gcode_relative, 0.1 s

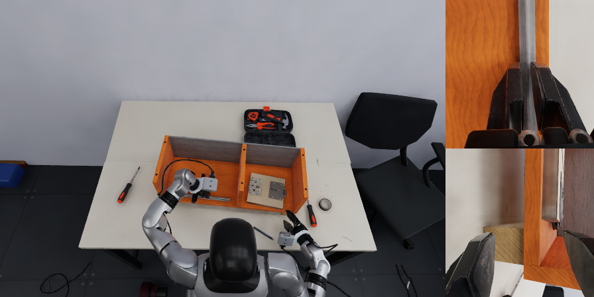R 215 -236 69, 87 36 -33, 36 -1 93, 59. L 299 79 96, -6 -49 -87, -99 10 2, 8. Camera -114 48 1094, 54 -3 -84, -2 -100 2

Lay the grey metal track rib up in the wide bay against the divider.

T1 G91 G1 X-0.5 Y-0.4 Z-0.4 A0.0 B0.0 C0.0 S57.7
T2 G91 G1 X-0.2 Y-0.1 Z-0.5 A-0.1 B0.1 C0.0 S0.0
